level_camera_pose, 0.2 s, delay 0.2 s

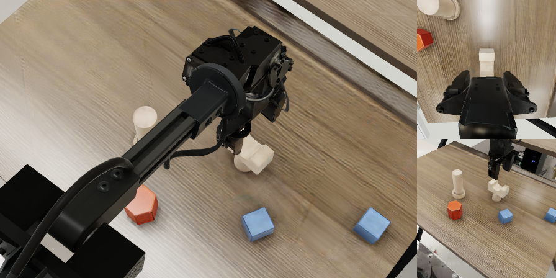R 48 641 291, 1 100 -2, 71 1 71, 50. Camera 751, 0 92 39, 100 0 0
R512660323501600498571501571050

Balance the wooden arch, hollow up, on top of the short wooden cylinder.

done
